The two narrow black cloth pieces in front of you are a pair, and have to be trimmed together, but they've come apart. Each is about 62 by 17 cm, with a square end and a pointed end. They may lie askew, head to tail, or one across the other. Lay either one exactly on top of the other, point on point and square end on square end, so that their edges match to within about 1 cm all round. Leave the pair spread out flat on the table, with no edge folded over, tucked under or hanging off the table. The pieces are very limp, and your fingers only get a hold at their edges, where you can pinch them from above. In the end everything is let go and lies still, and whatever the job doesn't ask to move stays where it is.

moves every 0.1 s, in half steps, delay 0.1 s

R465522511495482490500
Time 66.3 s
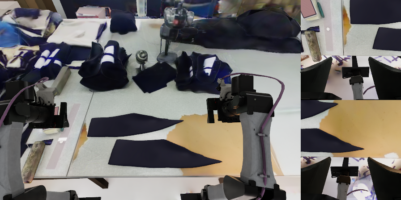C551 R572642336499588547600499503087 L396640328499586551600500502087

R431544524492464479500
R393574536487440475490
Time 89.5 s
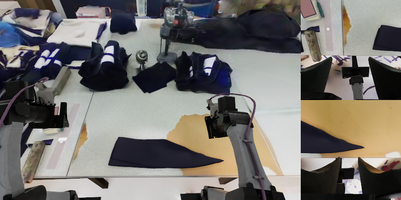C551 R574670330507593537599489508042 L396640328499586551600500503087

R509488503
R508494503
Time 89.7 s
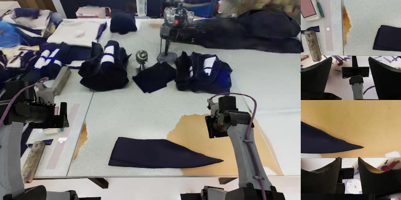C551 R575669331508592538599489506042 L396640328499586551600500503087

R504498501
hold
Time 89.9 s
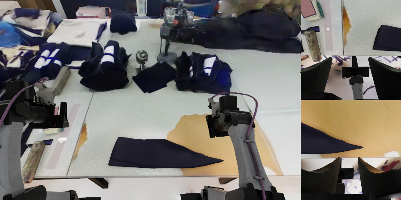C551 R576669331508592538599489506042 L396640328499586551600500503087

hold
hold
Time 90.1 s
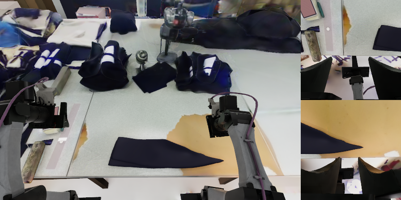C551 R576669331509592538599488506042 L396640328499586551600500503087

hold
hold
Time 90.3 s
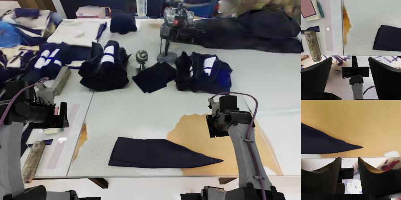C551 R576669331509592538599488506042 L396640328499586551600500503087

hold
hold
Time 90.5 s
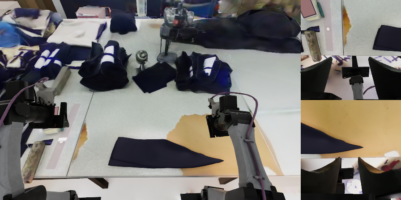C551 R576669331509592538599488506042 L396640328499586551600500503087

hold
hold
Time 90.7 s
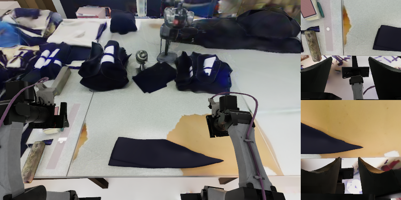C551 R576669331509592538599488506042 L396640328499586551600500503087

hold
hold
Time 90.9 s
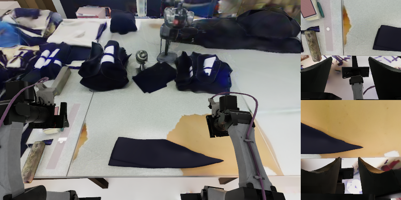C551 R576669331509592538599488506042 L396640328499586551600500503087

hold
hold
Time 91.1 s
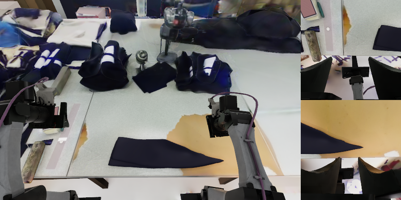C551 R576669331509592538599488506042 L396640328499586551600500503087

done
